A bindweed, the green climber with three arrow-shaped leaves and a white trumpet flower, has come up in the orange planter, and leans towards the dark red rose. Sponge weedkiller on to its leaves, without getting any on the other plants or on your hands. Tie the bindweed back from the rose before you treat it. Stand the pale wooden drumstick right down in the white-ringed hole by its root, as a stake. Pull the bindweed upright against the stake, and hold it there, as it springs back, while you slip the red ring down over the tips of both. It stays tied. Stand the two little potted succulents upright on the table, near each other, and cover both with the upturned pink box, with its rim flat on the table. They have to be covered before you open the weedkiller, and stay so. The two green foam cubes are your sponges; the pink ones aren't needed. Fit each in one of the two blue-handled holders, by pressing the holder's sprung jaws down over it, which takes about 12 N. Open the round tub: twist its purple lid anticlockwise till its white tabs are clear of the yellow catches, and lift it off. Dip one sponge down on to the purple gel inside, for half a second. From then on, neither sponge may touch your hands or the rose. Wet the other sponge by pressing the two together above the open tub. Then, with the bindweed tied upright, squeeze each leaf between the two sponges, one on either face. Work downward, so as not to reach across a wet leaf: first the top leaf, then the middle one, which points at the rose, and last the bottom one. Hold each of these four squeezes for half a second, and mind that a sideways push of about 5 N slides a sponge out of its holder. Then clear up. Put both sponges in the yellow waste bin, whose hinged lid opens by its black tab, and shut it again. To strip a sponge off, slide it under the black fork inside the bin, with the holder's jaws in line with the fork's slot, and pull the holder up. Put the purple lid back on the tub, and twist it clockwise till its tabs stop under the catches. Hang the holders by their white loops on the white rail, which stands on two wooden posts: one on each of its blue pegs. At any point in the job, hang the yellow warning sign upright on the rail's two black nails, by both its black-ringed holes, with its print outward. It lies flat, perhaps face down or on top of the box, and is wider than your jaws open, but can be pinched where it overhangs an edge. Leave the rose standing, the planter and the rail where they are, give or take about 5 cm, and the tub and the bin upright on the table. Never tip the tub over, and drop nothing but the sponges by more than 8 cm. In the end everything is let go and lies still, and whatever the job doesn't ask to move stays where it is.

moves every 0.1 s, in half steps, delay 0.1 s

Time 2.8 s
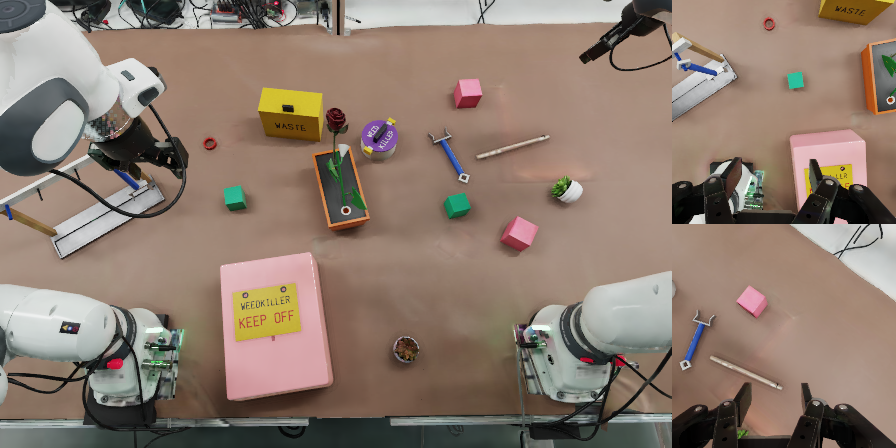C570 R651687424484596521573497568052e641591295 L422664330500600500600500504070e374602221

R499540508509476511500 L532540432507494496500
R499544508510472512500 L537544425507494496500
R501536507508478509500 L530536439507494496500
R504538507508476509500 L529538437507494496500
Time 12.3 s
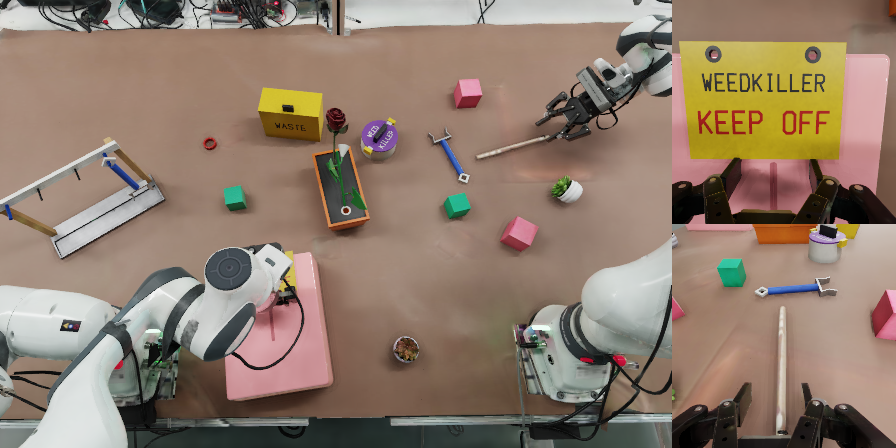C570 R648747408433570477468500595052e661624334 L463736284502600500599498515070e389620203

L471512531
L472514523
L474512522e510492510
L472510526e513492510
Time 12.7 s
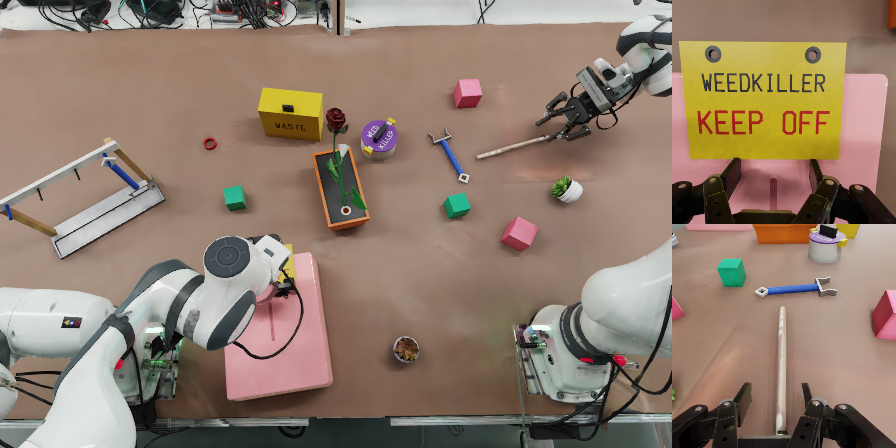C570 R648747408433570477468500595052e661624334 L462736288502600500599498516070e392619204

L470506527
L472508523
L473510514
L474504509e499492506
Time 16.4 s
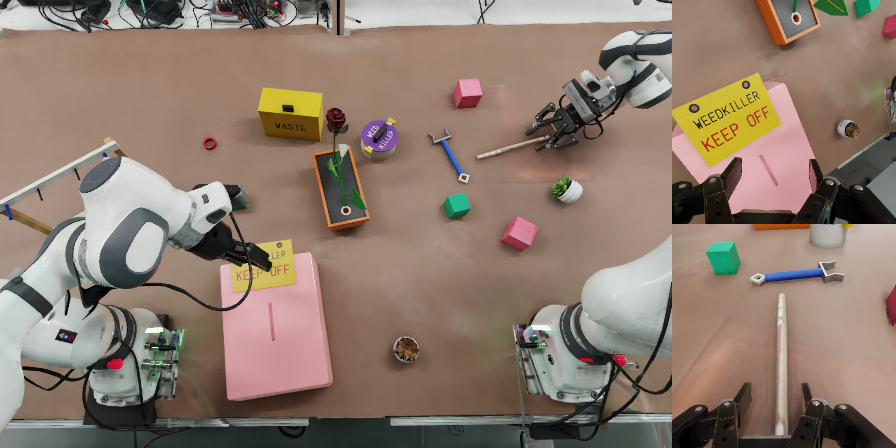C570 R645757407434572478470502595052e661627336 L460700299546588485584452474070e372612209

R496512511 L492480553481534461464
R498512510 L495486556477534462479e551388665
R498512510 L497492559475536464494
R498512510 L495498563473536468500
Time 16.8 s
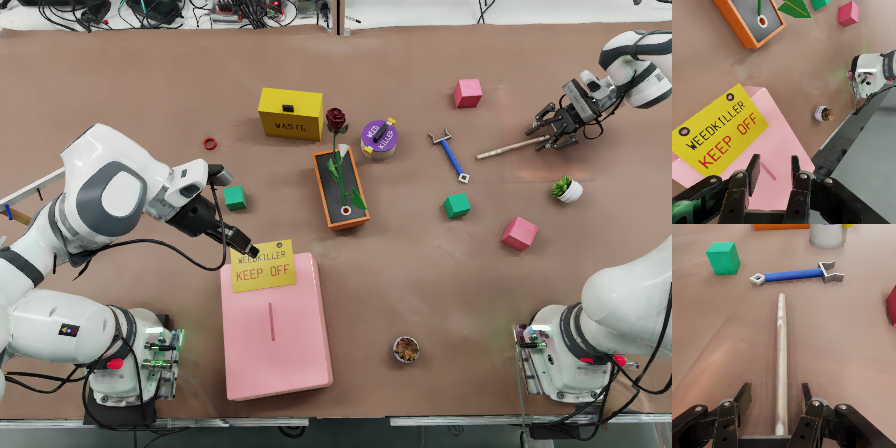C570 R645757407434572478470501595052e661627336 L457696305559575471566434464034e377601222

R498512510e527514498 L494508565472538469500
R495512509e528514500 L494514565470540470500
R499512508 L493526563469540471500
R502512509 L493534563467540473500
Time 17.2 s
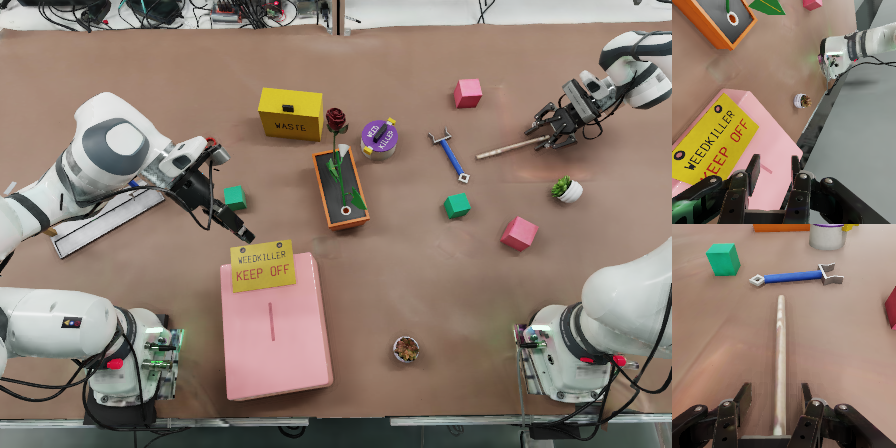C570 R644757407433571478469500595052e662627336 L456696313564561452547421462034e382590250

R502512509 L491544562467540473500
R499512508 L490550560466540474500
R499512508 L489560556464542475500
R499512508 L489566553462542477500
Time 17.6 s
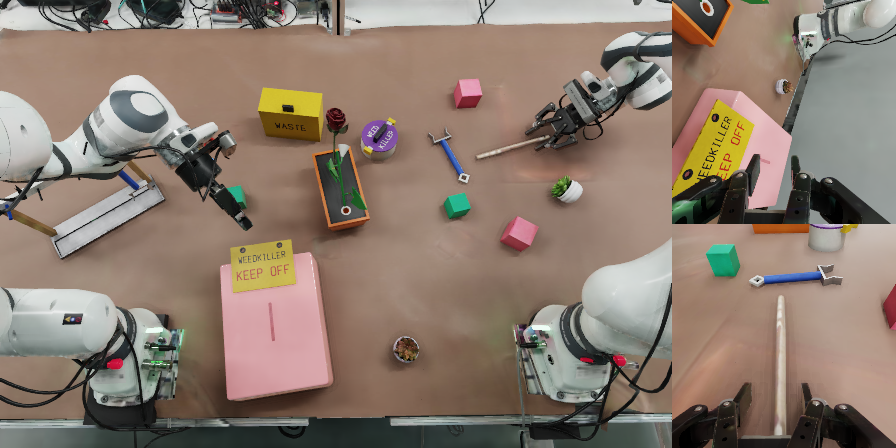C570 R645757407432570479470500595052e663627336 L454700320561543433528410467034e382590284

R501512507 L490576547462542477500
R501512507 L490584545462542479500
R501512507 L492590538463540481500
R501510507 L493588532467536486500
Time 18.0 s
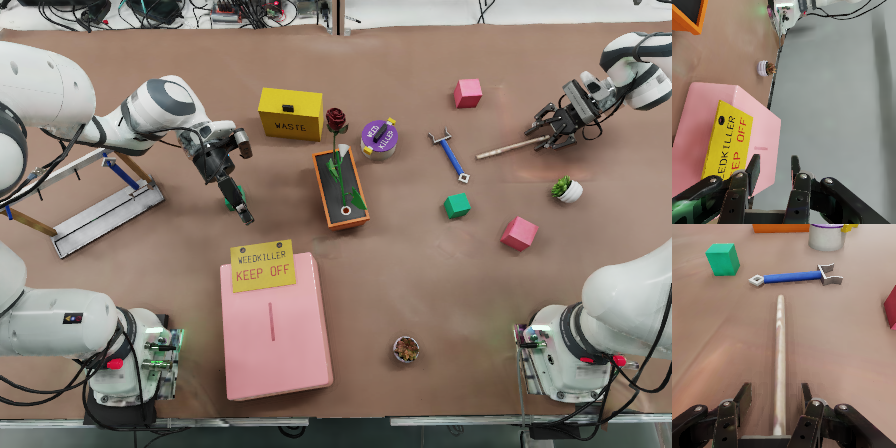C570 R644757407432570479470500595052e664628336 L452708326551523417511403480034e381603314

R502508509e517510499 L495580525473532489500
R502508509e519510498 L499570511479526494500
R502506509 L501556502487522497500
R504506507 L502546493492520499500
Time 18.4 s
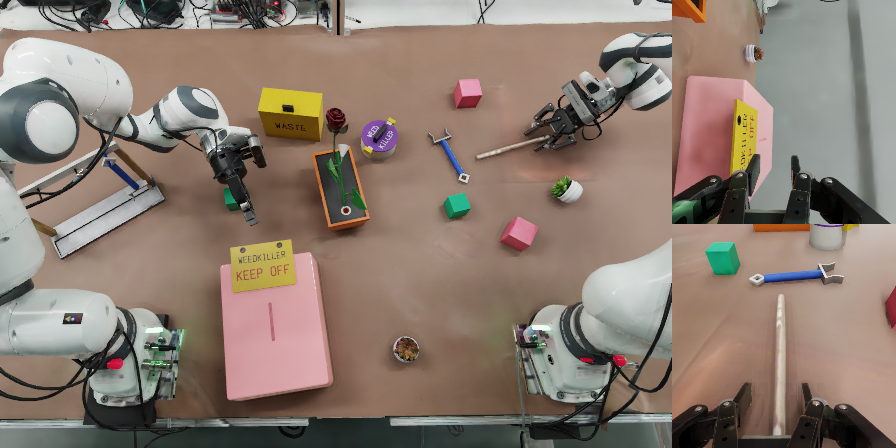C570 R644757407433571478469500595052e664628336 L452718329542506409502400494034e382620333

R502508506 L500536490496518501500
R501508507 L498532488498516501500
R501508507 L495532488498514501500
R501508507 L495532488498514501500
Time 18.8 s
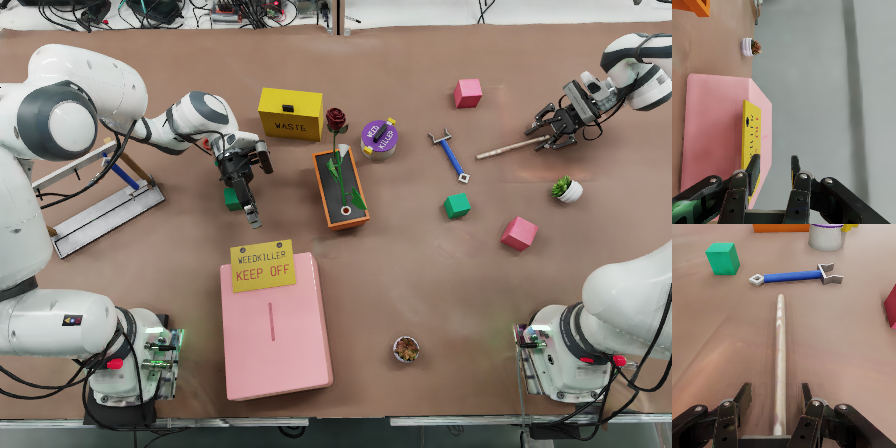C570 R645757407432570479470500595052e665628335 L453722329538501407500400498034e383627337

R501508507 L495534488498514501500
R501508507 L495532488498512501500
R501506507 L497528490500512503500
R501504507 L497522490500510503500
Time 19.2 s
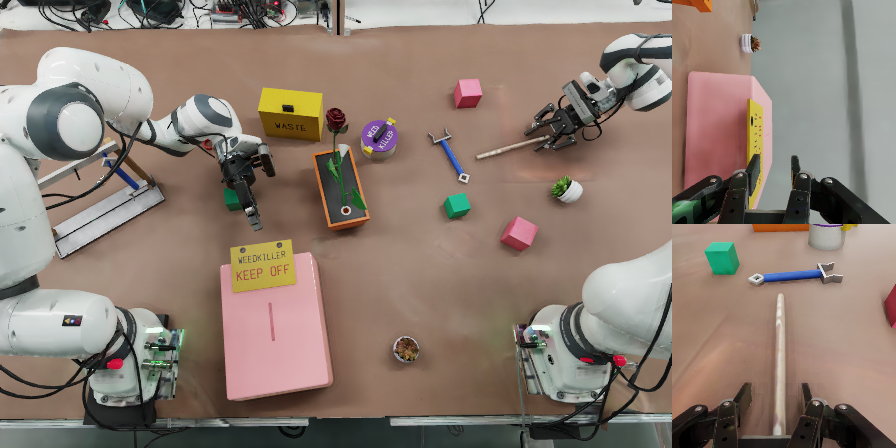C570 R644758407432570479470500595052e665628335 L453724328536499407499400500034e384630339

R501502507 L495518491501510504500
R501500504 L495516491503510503500
L495516491504510505500
L495516491504508505500
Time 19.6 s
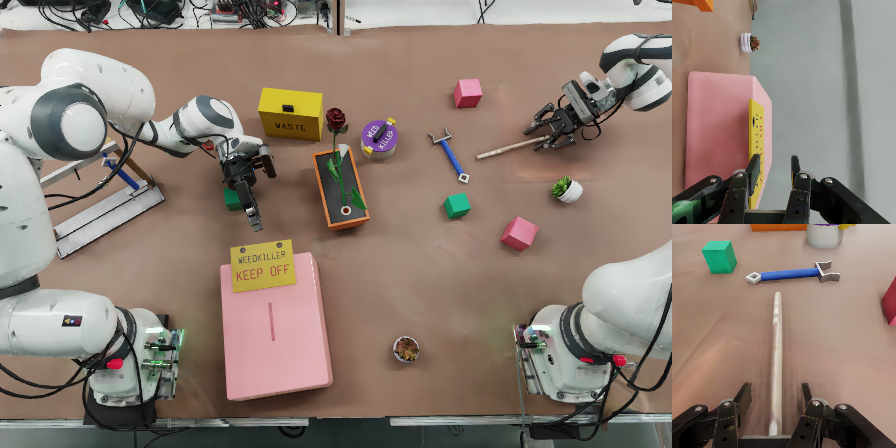C570 R645758408432570479470500595052e666629336 L453725328535499406498400501034e384631339

L494516489504508505500
L494516489503508503500
L494516489503508503500
L494516489503508503500
L494516489502508506500
L494516489502508506500
L496514493501508504500
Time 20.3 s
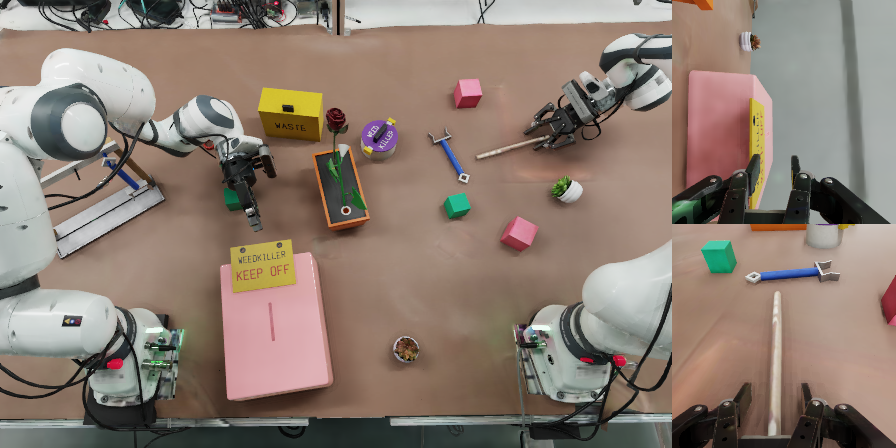C570 R645758408432570479470500595052e666629336 L452725328534499406498400500034e385632339

L496514493501506504500
L498514494501506504500
L498512494501506504500
L498512494501506504500
L498512494501506504500
L498512494501506504500
L498512494501506504500
L499510496501504504500
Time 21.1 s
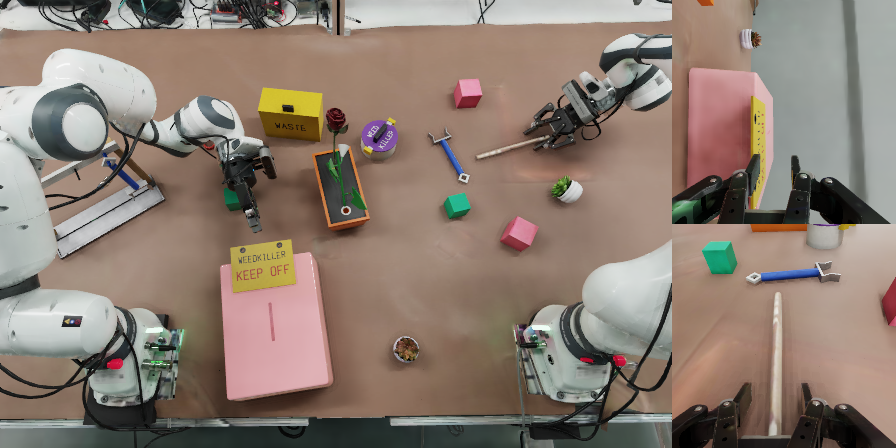C570 R644758408432570479470500595052e666629336 L452725328533499406499400500034e385632339

L502508499
L501506502
L500504503
hold
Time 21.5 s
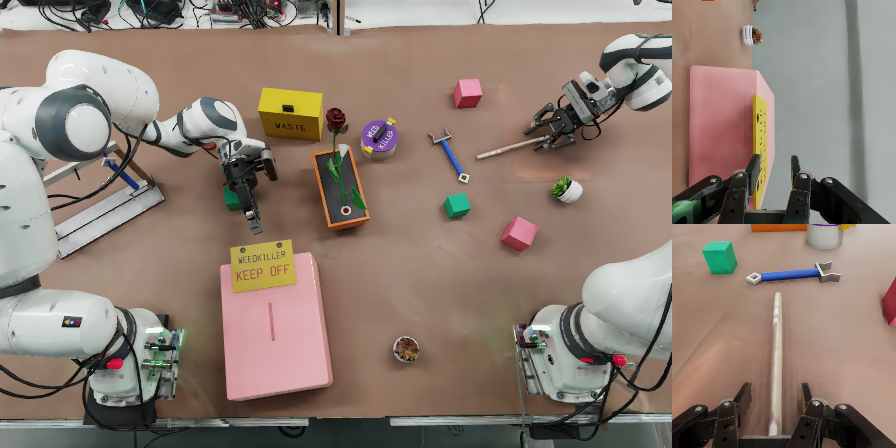C570 R644758408432570479470500595052e666629336 L452726327532500405499400500034e386632340

hold
hold
R500500500502500499460 L504518486
R500500500502500499460 L508530472
R500500500502500499460 L509534467
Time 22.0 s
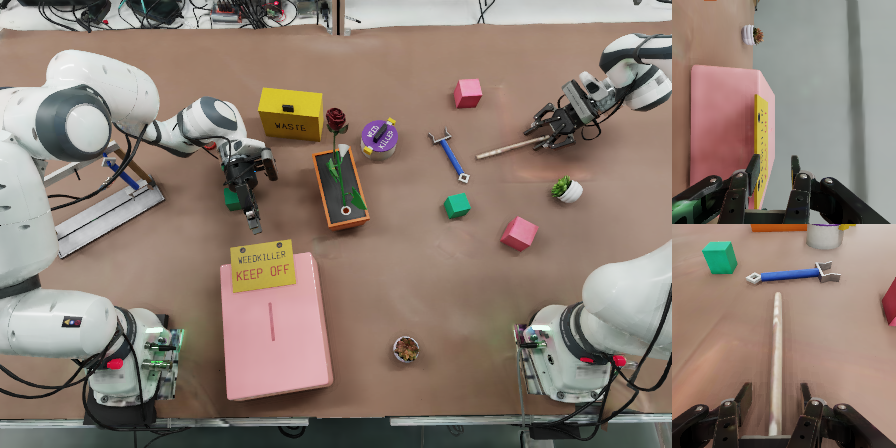C570 R644758408432570479470500595044e666629336 L452727327531500405500400500034e386633340

R500500497500500500464 L511534460
R500502497499500498478 L510528458
R500502497499500498488 L509522461
R500502497499500498488 L508516465
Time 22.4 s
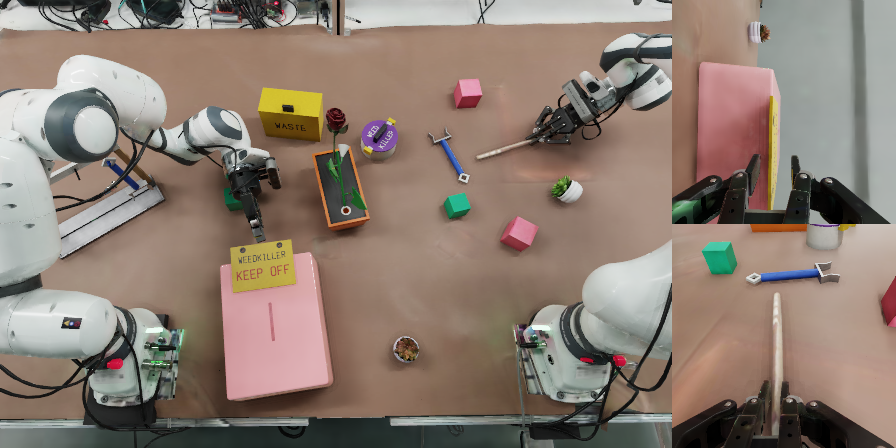C570 R645758408432570479470500595012e666629336 L454732323531500405502400501034e387635341

R500502497499500498488 L504508473
L505502475
L505500475503498495500
L507498471503498495500
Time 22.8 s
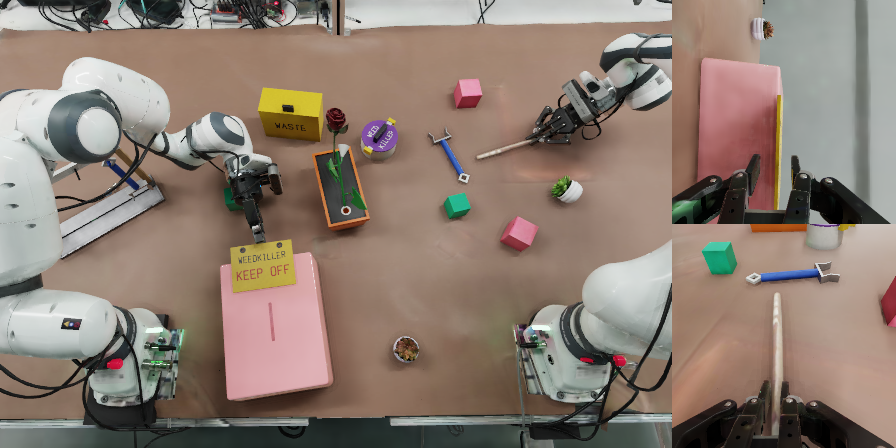C570 R645758408432570479470500595012e666629336 L454734320530500405503400501034e388635341

L510498468503498495500
Re509498495 L509496470503498495500
Re509498495 L508496475503496495500
L506494482503496495500
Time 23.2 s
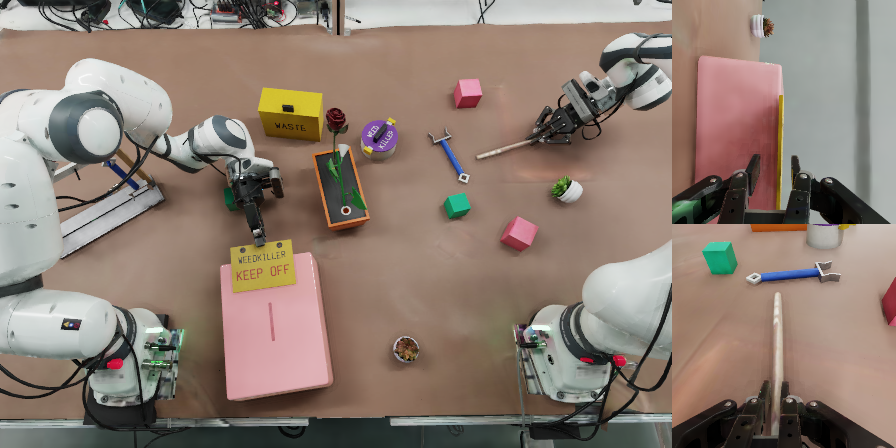C570 R645758408433571478470501595012e666629336 L455734318529500404502400501034e389635341

L504494486503496495500
L503492487503496495500
L503492487503496495500
R498502504 L503492487502496496500
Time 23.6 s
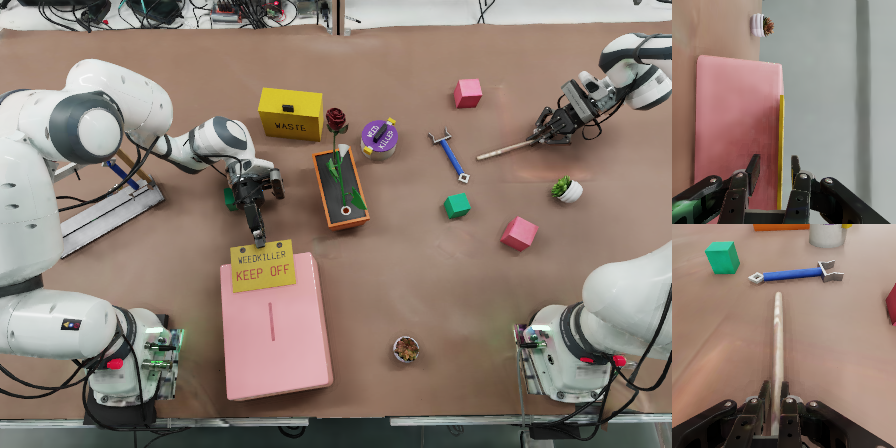C570 R645758407433571477469501595012e667629335 L455734317529500404502400501034e389635341

R499502506 L503492487502496496500
R499502506 L503492487502496496500
R499502506 L503492487502496496500
R498502504 L503492487502496496500
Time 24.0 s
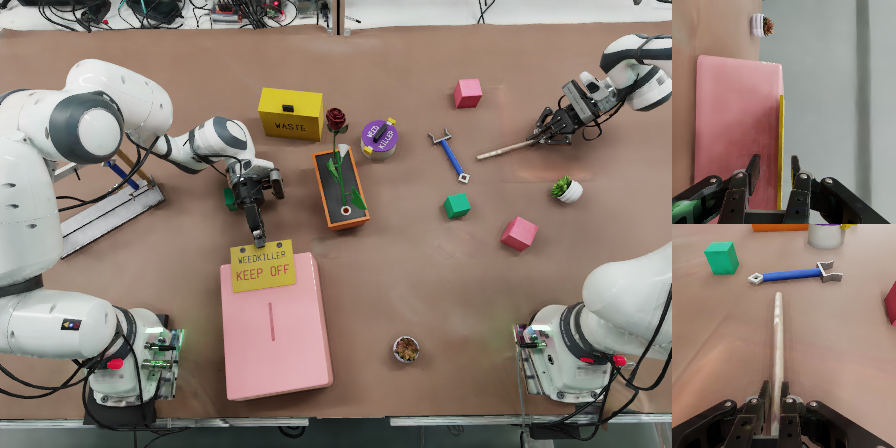C570 R645758407432570478470501595012e667629335 L455734317529500404502400501034e389635340

R498502504 L504492489503494497500
R498502504 L505492493503494497500
R498502504 L505488496
R498502504 L503486500
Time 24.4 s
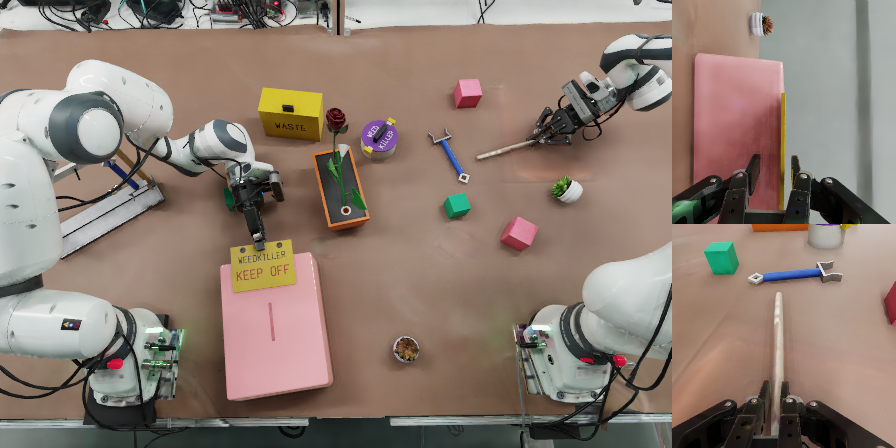C570 R645758407432570478470501595012e667629335 L455735316529500404501400501034e389635340

R498502504 L504486502
R498502504 L504488502
L505488503
L503490503
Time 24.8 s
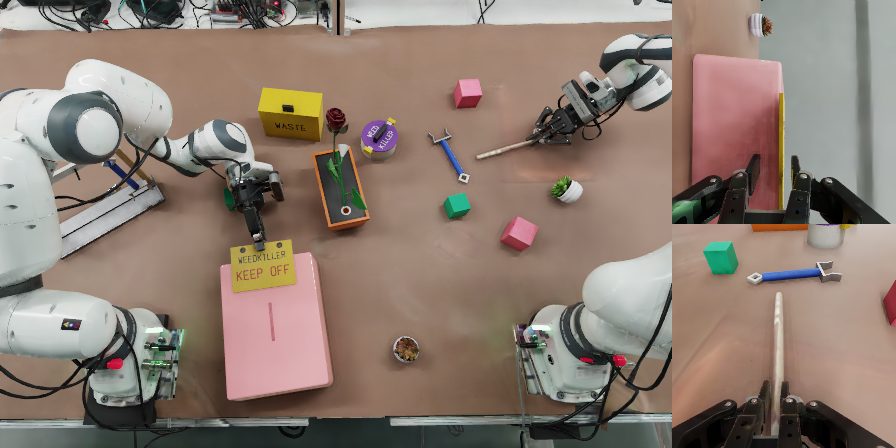C570 R645758408433571478470501595012e667629335 L455735316530500405500400500034e389634340

L501492502
L501494502
hold
hold
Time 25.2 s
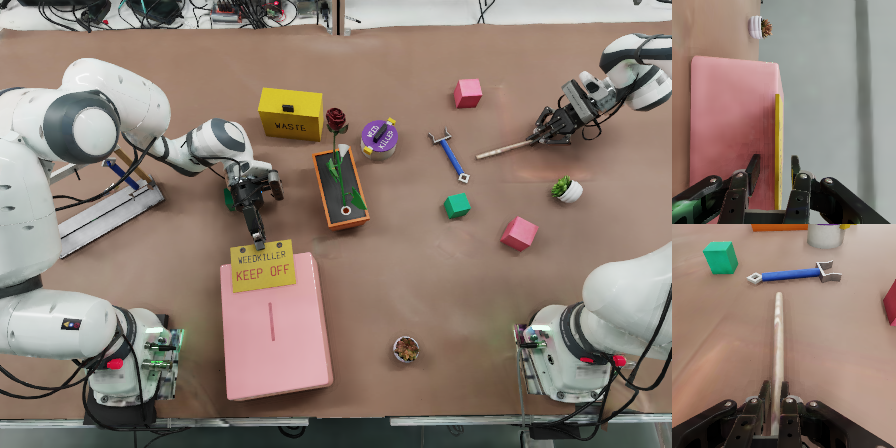C570 R645758408433571478470501595012e667629335 L455734316531500405500400500034e389633340

hold
hold
hold
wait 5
R496472498503498500490 L500502500500500500466
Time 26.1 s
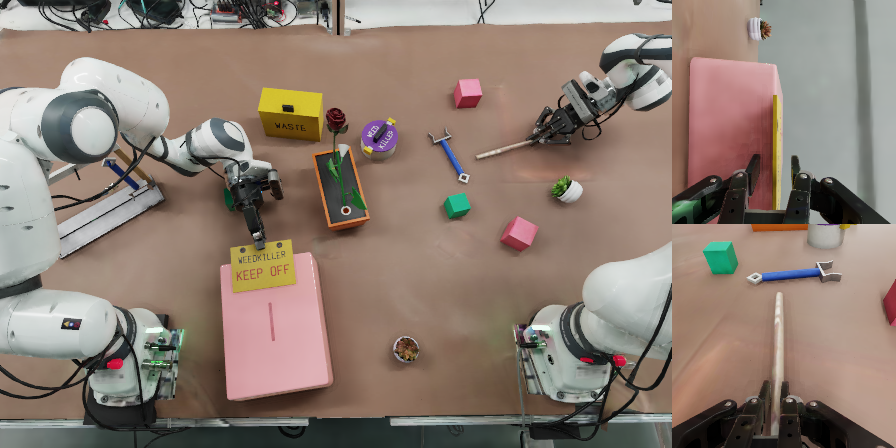C570 R645758408433571478470501595012e667629335 L456733316532500405500400500034e388633339

R491444492503494500490 L500502500500500500466
R489414486504490499490 L500502500500500500467
R492416484503490500490 L500500500500500500481
R482404463504482499490
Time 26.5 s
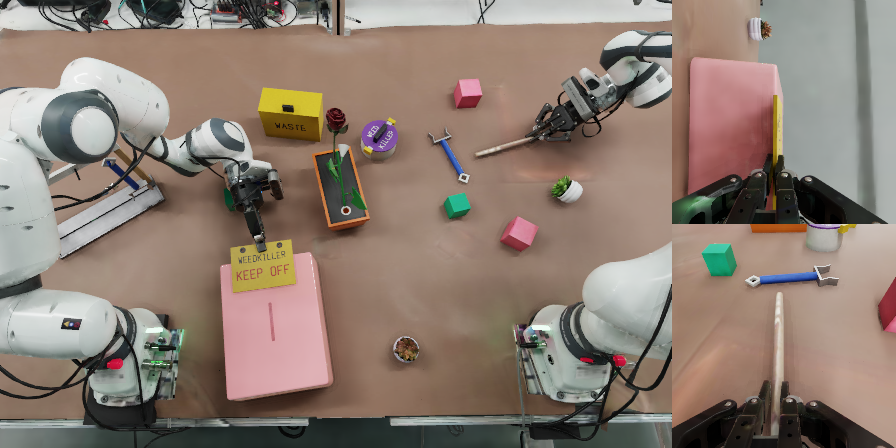C570 R643755409433571479469499595012e666627334 L456733316532500405500400500004e388633339

R474400446505476496490
R467398431506468495490
R472414435505472496490
R470412432508472494490
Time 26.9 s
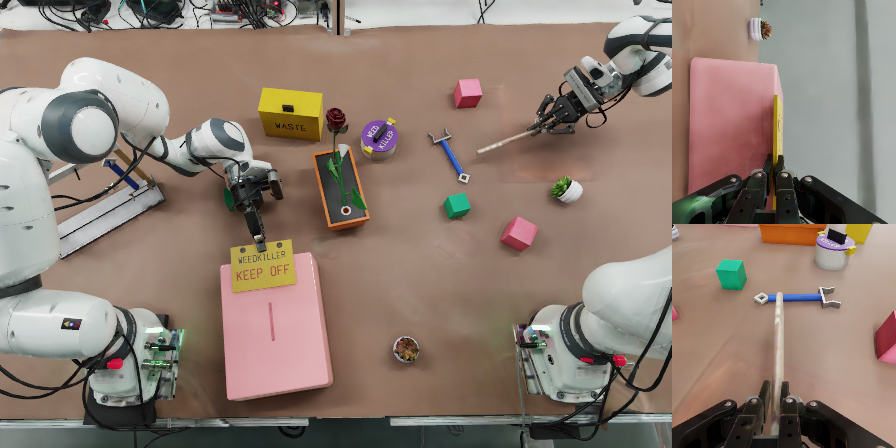C570 R639744407435573476461496592012e663620330 L456733316532501405500400500004e388633339

R470414429509470492490
R466408424511466491490
R475422432509472492490
R470420432511472491490e466428424
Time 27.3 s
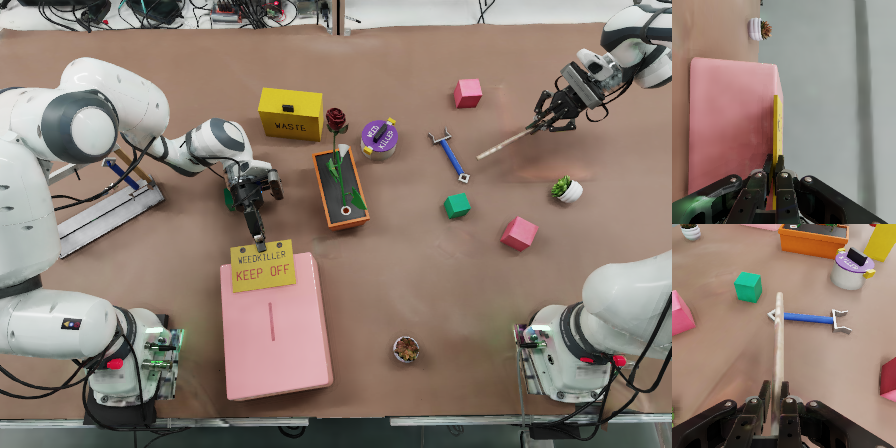C570 R633735403440575473451492587012e658612324 L456733316532501405500400500004e388633339

R467420429512472490490e462428417
R463418427515470487490
R476432437514476489490
R476432434515476487490
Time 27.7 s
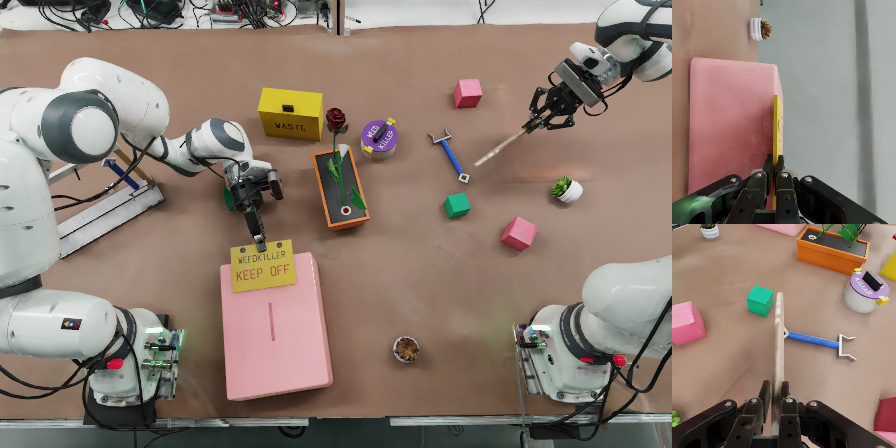C570 R626725397446579471441489580012e653604317 L456733316532501405500400500004e388633339

R474432434517474486490
R467428431521472485490
R476440439517478486490
R472438438519478485490
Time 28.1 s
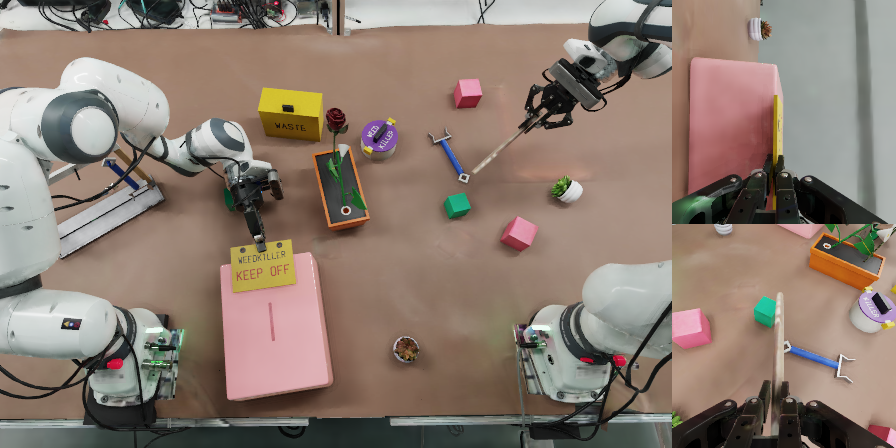C570 R619717392452583472433485572012e647597307 L456733316532501405500400500004e388633339

R468436436521476485490
R459432435524474485490
R468442443520480486490
R464440441521482488490
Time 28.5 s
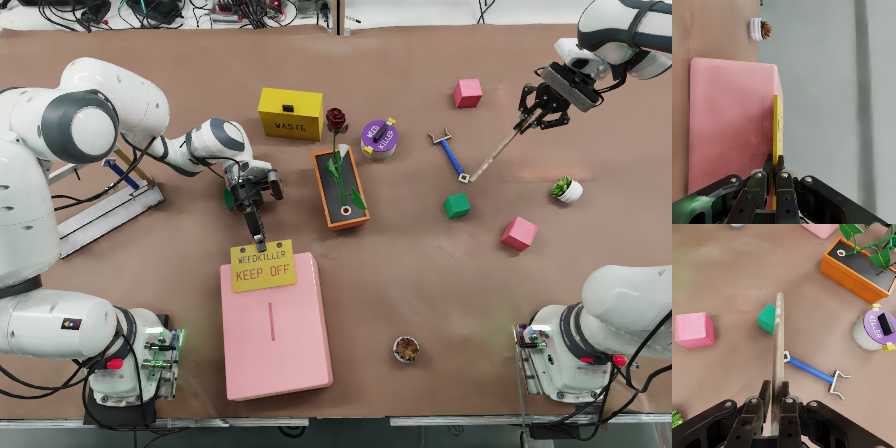C570 R612709387460588476425483563012e640592297 L456733316532501405500400500004e388633339

R460440442524480488490
R452436441527480488490
R462446448521484491490
R458446446522484489490
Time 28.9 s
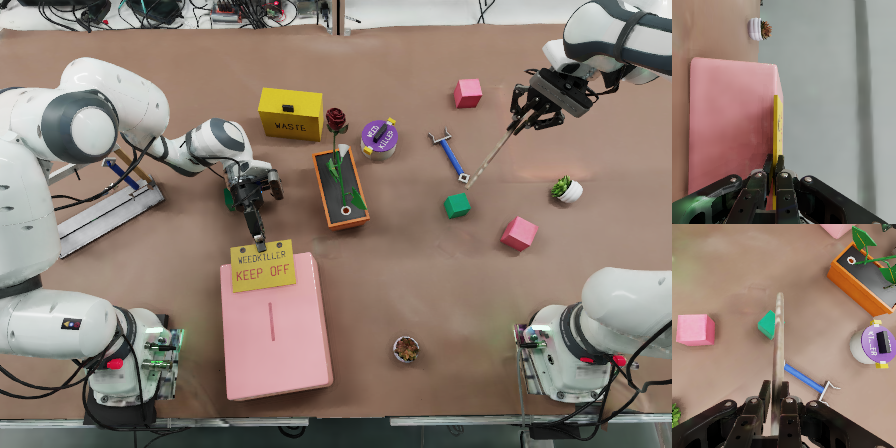C570 R604702382467593482418482554012e633589284 L456733316532501405500400500004e388633339

R455444446525484490490
R446440444528482490490
R461452449522484492490
R460450448524484491490e488506388
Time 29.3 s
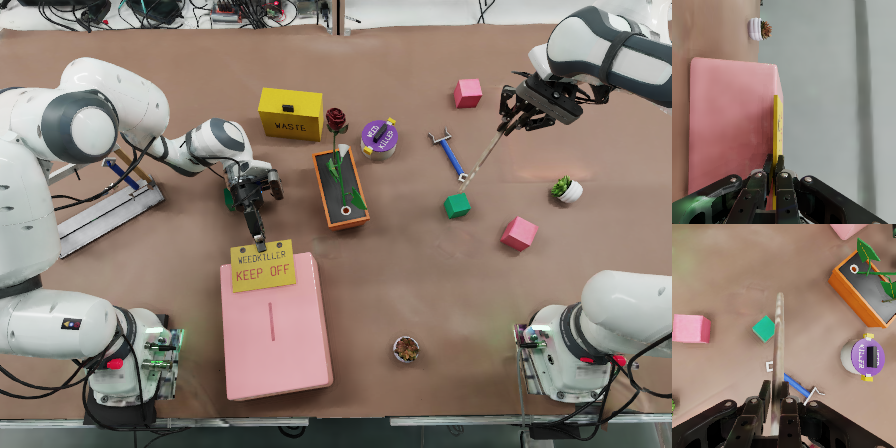C570 R595696377473596489413480546012e628588272 L456733316532501405500400500004e388633339

R457450448526484491490e498510388
R447446448529482491490
R465456454522488492490
R466454453524490491490
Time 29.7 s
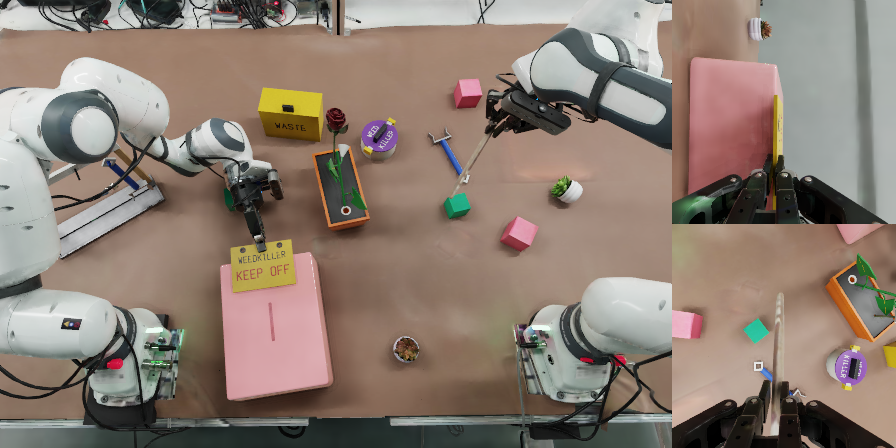C570 R585690373476597499409478535012e627589261 L456733316532501405500400500004e388633339

R463454452525490490490
R452450451529488489490e519522404
R464460457522492489490e524516423
R462460454525492490490
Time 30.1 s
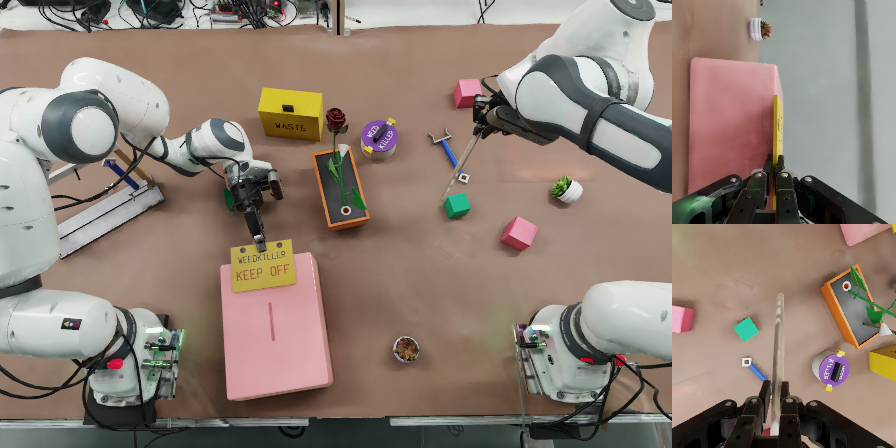C570 R576684369479597509406477526012e627591251 L456733316532501405500400500004e388633339

R462460457525490490490
R456458459529488489490
R472466466524492488490
R468466464525492487490e517522439
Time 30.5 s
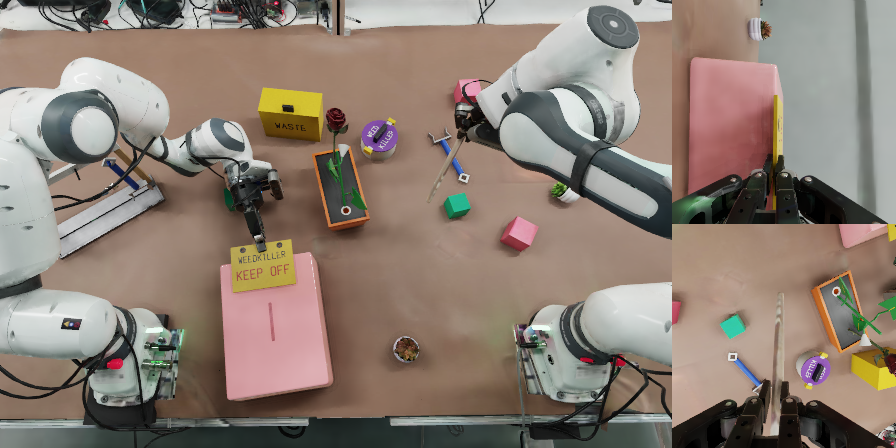C570 R566679364480596519404477517012e630592244 L456733316532501405500400500004e388633339

R464466465528492487490e518522443
R450462461531490487490
R465470467524492491490
R463470468525492490490
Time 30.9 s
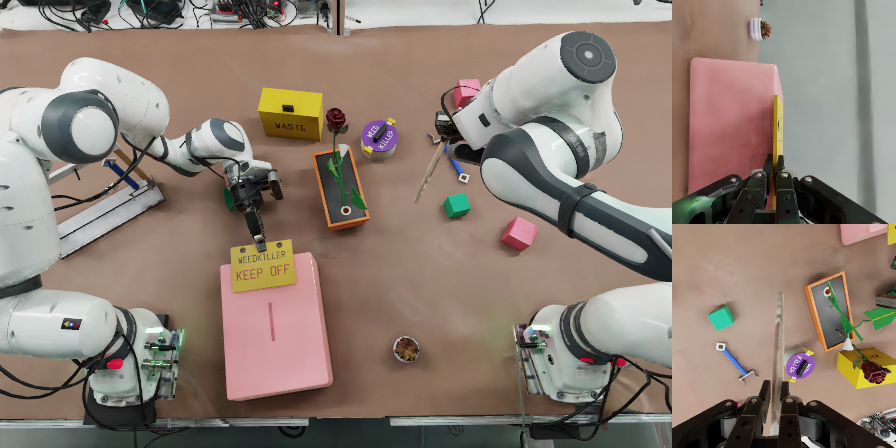C570 R556676360482594530403479508012e631594239 L456733316532501405500400500004e388633339

R461468472528492490490
R450468471531490487490
R464472475527494488490
R460472476527494488490
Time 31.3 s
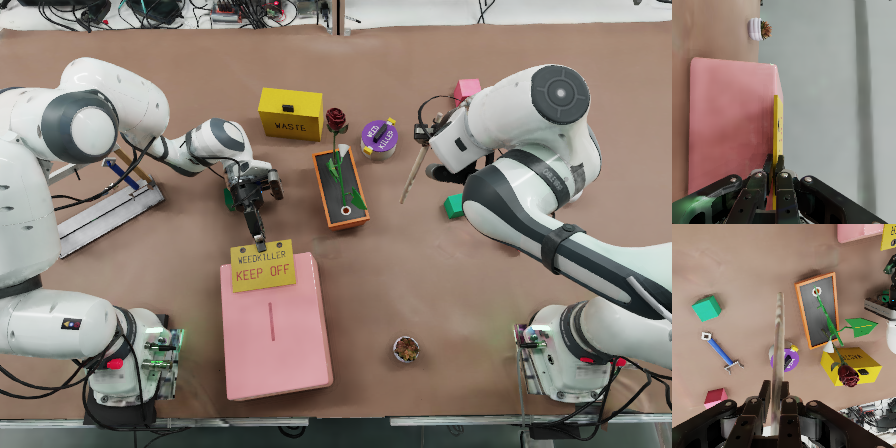C570 R546673355482590539402481499012e630595236 L456733316532501405500400500004e388633339

R453470481529494489490
R442468483531492487490
R458472490525496490490e480518473
R456474494527496488490e474516478
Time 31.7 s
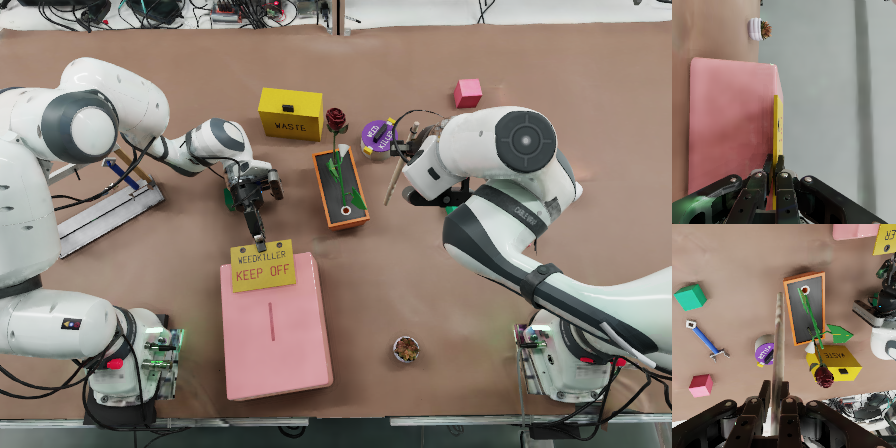C570 R534672351481585548402484491012e628597233 L456733316532501405500400500004e388633339

R452476501528496487490
R438480500531494487490
R452484501524496488490
R448492506523498487490
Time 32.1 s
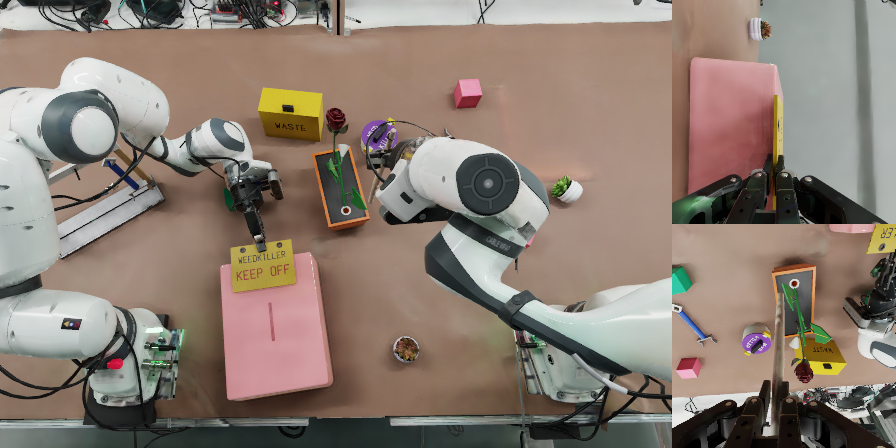C570 R524671348481580557402489484012e623599231 L456733316532501405500400500004e388633339

R445496512523498487490
R432500515525496487490
R447500515521498488490
R458518519518500488490
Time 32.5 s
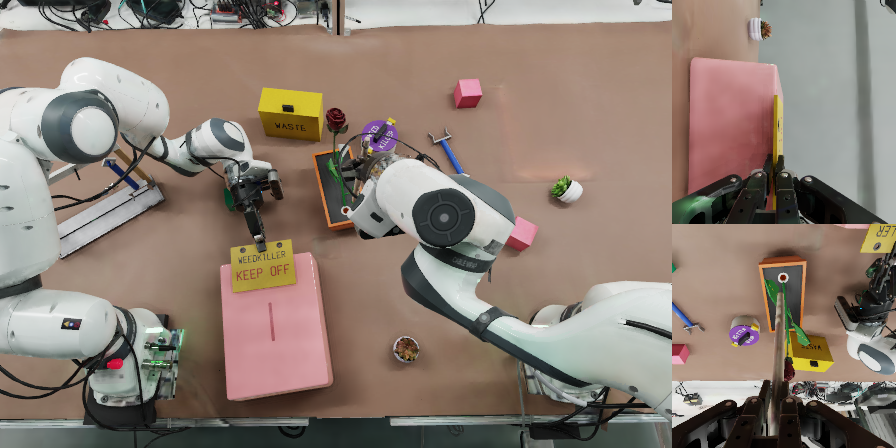C570 R513673346481575563403494478012e616601231 L456733316532501405500400500004e388633339

R467534522518502488490
R482526522515504490490
R496536524514504491490e461520496
R510534525512506493490e469518494
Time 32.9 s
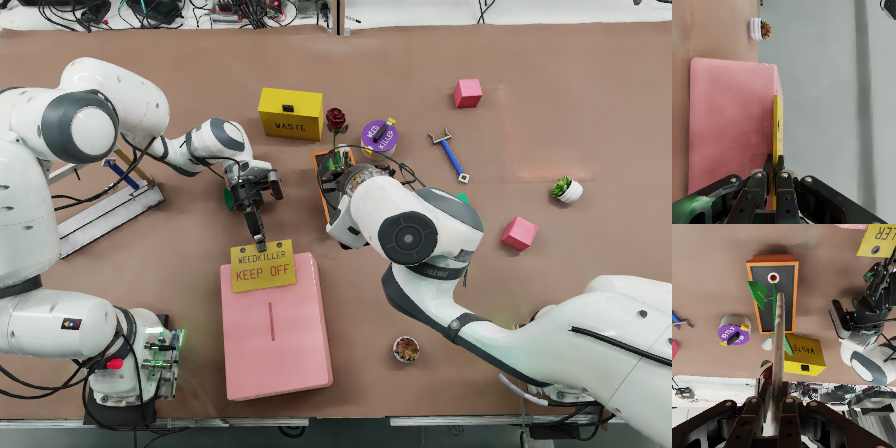C570 R505679345482573565403498475012e608603232 L456733316532501405500400500004e388633339

R515534524511506494490
R518526522509506495490
R519524523509506495490
R519520523509506495490
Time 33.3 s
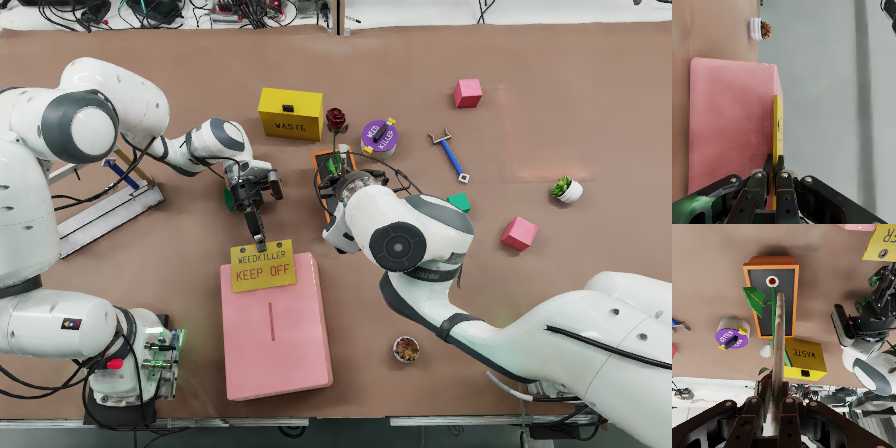C570 R504685345483573566403499476012e605604233 L456733316532501405500400500004e388633339

R519520523509506495490
R519518523509506495490
R520516525509506495490
R520512525511506494490
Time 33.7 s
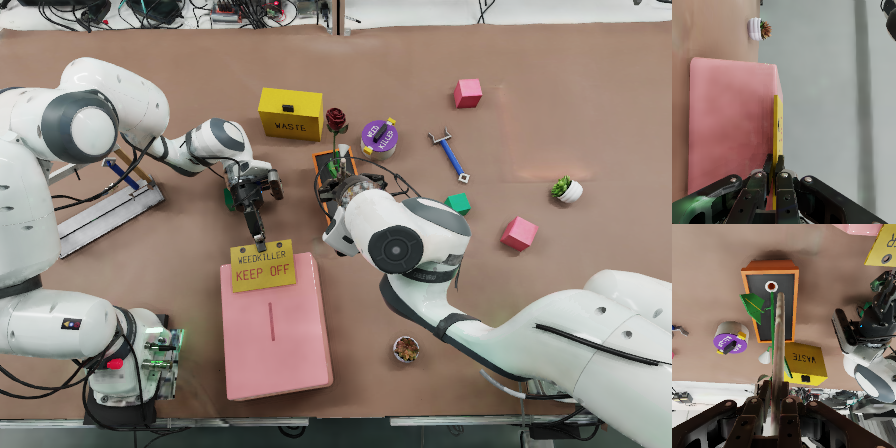C570 R504689345483573566403499476012e604605234 L456733316532500405500400500004e388633339

R520512525512506495490
R520512525512506495490
R520506525512506495490
R522500526512506495490
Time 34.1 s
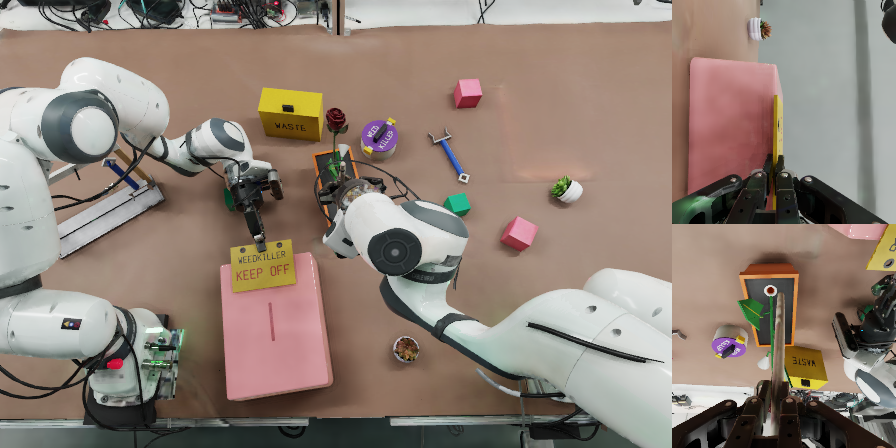C570 R504693345482574565403498475012e603605234 L456733316532500405500400500004e388633339

R522494526512506495490
R522490526512506495490
R522490526512506495490
R522490526512506495490
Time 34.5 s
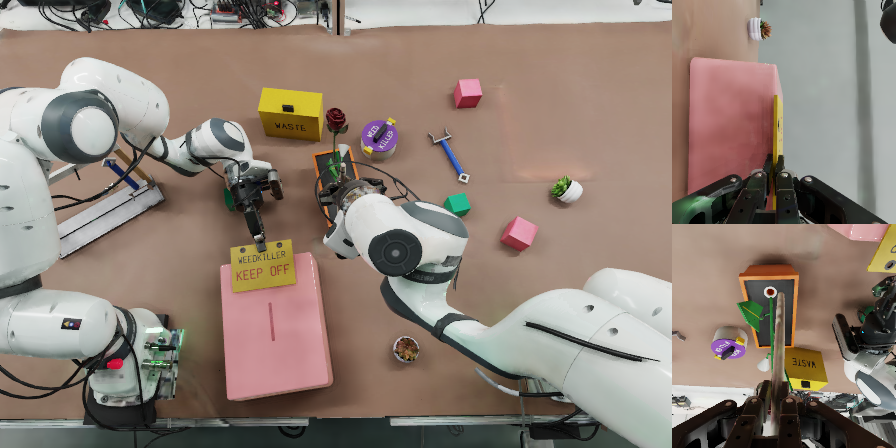C570 R504693345482574565403498475012e602605234 L456733316532500405500400500004e388633339

R522490526512506495490
R522490526511506494490
R522490526511506494490
R520490525511506494490
R518490522511506494490
R517490520511506494490
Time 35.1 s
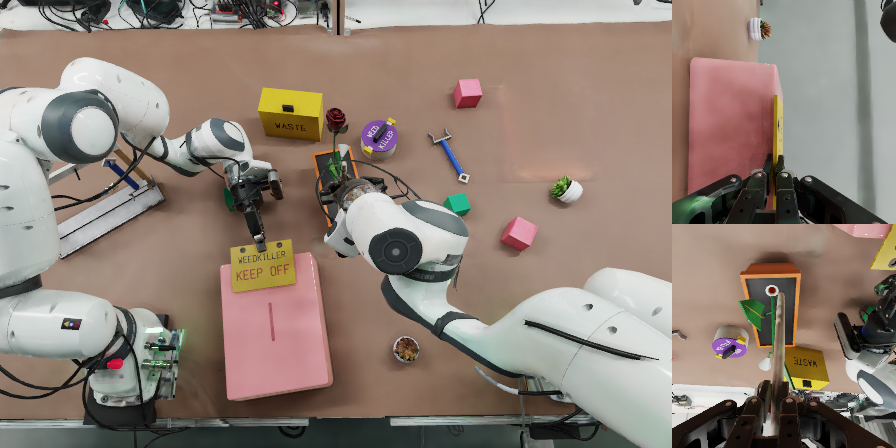C570 R505693346482573566403499476012e602605234 L456733316532500405500400500004e388633339

R517490520511506494490
R517490520511506494490
R517490520509506495490
R515490519509506495490
R516492516509504495490
R513492513507504496490
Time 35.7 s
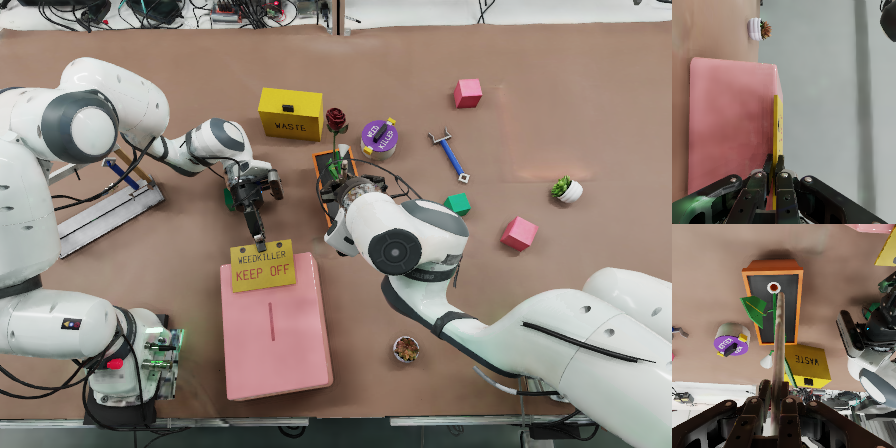C570 R505693347483572567403500476012e602606234 L456733316532500405500400500004e388633339

R512494511507504496490
R512494511506504498490
R512494511505504496490
R513494510505504496490
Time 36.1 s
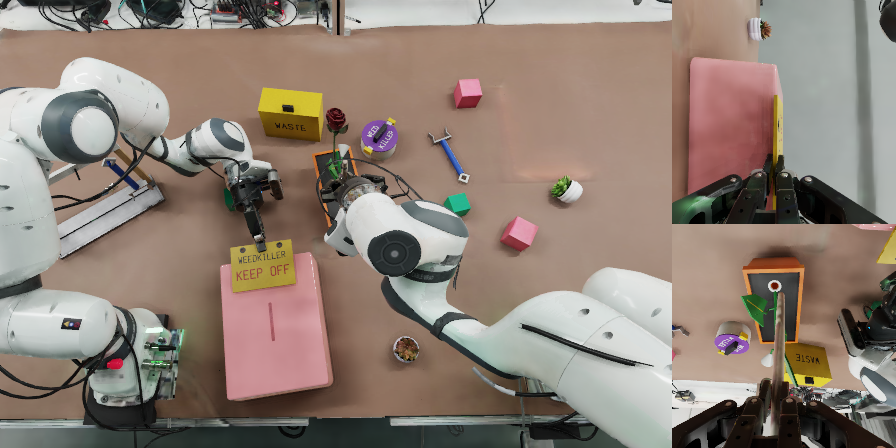C570 R505693347484572568403500476012e601607233 L456733316532500405500400500004e388632339

R513494510505504496490
R513494510505504496490
R513494510505504496490
R514500507506504495490 L494472499506500501496
R514508504506504495490 L490442500511496501496
R511510501505504496490 L489430499514496501496
R507516499505502496490 L469420497528492505496
R505520496 L448422494539486509496
